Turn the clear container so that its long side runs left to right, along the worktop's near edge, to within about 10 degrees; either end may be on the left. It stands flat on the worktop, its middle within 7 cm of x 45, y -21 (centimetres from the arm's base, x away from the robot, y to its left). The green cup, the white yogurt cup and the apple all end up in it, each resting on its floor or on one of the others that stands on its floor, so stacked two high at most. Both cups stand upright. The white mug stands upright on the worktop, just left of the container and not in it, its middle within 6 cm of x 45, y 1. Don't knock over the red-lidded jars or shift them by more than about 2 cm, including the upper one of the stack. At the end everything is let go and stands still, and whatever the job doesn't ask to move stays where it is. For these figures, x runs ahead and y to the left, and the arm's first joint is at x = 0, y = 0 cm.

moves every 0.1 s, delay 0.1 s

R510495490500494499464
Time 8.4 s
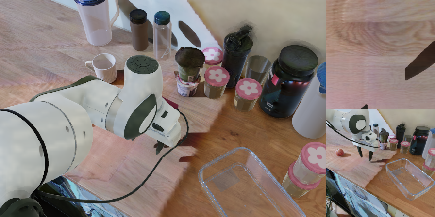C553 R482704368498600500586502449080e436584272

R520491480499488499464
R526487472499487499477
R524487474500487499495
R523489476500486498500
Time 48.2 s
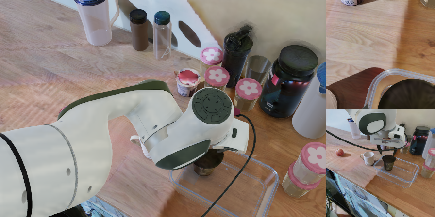C553 R522687360508595529596501470078e431584270

R493499532494512502500
R493499531496512501500
R492499533498512499500
R490500533500512499500
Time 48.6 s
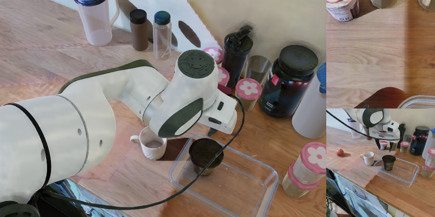C553 R518686374510597521589501454078e436584277

R490501533502512498500
R491501533503512497500
R490502532504512495500
R489503532505512494500
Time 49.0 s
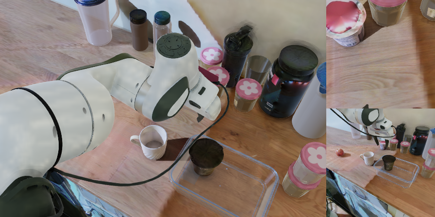C553 R513687388516596522579501439078e438585282

R489503532506512494500
R488504532506512493500
R488504532507512491500
R488504532507512489500
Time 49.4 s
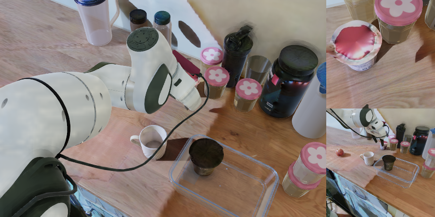C553 R507688401529592527567501426078e441586286

R488505530507511489500
R494502520505507493500
R496502516504505494500
R496501515504506493500
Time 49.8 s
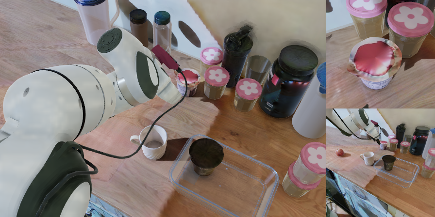C553 R502690411543585530557501418078e446587291

R491502518504506492500
R493502515503505494500
R499499507502503497500
R499500506501502497500
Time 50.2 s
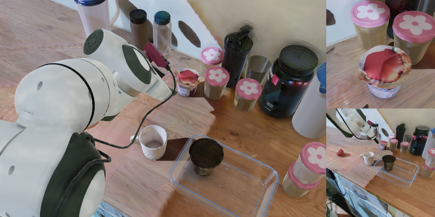C553 R499690417552580530550500414078e449588294

R498500506501502497500
R496501509502503496500
R496501508502503497500
R498500507502502497500
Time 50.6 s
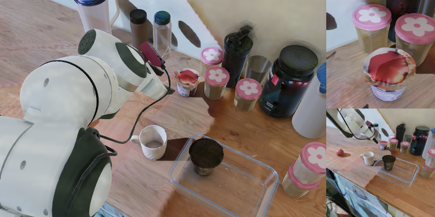C553 R498691419556577530547500412078e451589296

R497500507501502497500
R498500505501502497500
R499500503
hold
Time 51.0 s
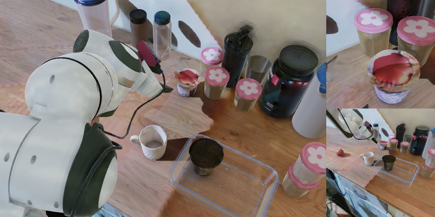C553 R497691421560575530545500410078e452590298

hold
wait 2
R507511506
R514523512
R521530516
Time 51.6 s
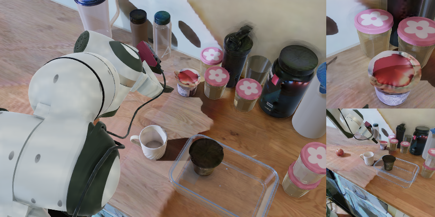C553 R498694422560574530545500410078e454592300

R523526516
R521521515
R511513509
R512511508
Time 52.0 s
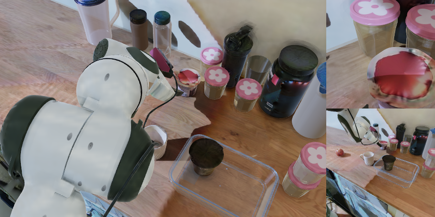C553 R507705428559575530545500410078e465598307

R513508507
R516513508
R510511506
R507504505
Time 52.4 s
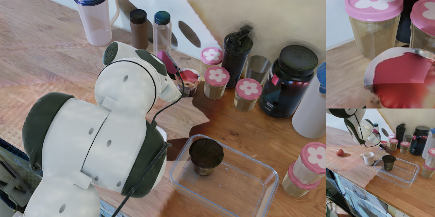C553 R512710431560575529544500410078e469602311

R505503504
R507506504
R507507504
R505504504
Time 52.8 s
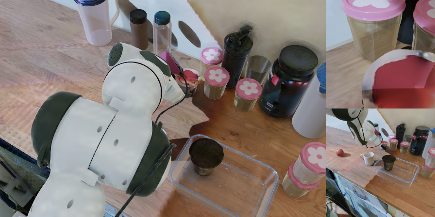C553 R515712432560575530544500410078e471604313

R505504504
R505504504
R505504503
R502502502
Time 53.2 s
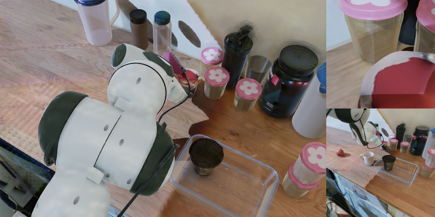C553 R517713433560574530544500410078e472606314

hold
hold
hold
hold
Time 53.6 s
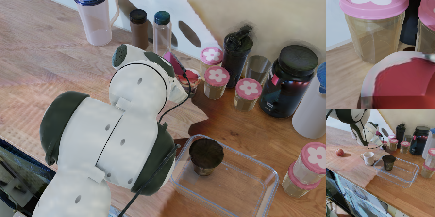C553 R517714433560574530545500410078e473607314

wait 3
R500500500500500500495
R500500500500500500495
R500500500500500500492
R500500500500500500492
R500500500500500500492
